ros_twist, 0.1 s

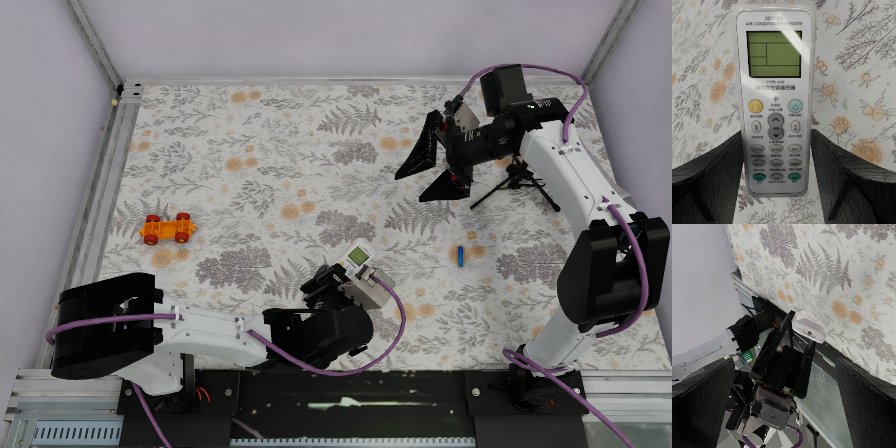R 306 -105 229, 11 78 -61, -10 -61 -79, 73. L 185 26 107, 89 -31 -34, -46 -72 -53, 46. Camera -184 21 976, 48 1 -88, 0 -100 -1

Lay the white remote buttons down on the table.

right_twist: {linear: {x: -0.001, y: 0.058, z: -0.042}, angular: {x: 0.12, y: 0.47, z: 0.17}}
right_gripper: {position: 0.073}
left_twist: {linear: {x: 0.053, y: 0.004, z: 0.055}, angular: {x: 0.18, y: -0.49, z: -0.41}}
left_gripper: {position: 0.031}
